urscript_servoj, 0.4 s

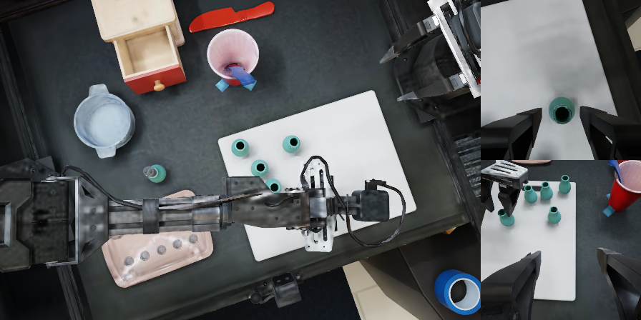R joints 6 -68 59 -2 49 2, -15 -263 219, -5 76 -65, 100 7 1, 61. L joints -16 39 -27 0 54 -1, -177 -120 78, -12 -37 -92, -96 28 1, 43. Camera -106 25 753, 8 -3 -100, -32 -95 0
servoj([0.1025, -1.1901, 1.0317, -0.0282, 0.8586, 0.0371]) # right
rq_move(0) # right
servoj([-0.2866, 0.6789, -0.4669, -0.0086, 0.9408, -0.0101]) # left
rq_move(77) # left

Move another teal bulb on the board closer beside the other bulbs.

servoj([-0.2873, 0.6946, -0.4526, -0.0077, 0.9301, -0.0107]) # left
rq_move(78) # left
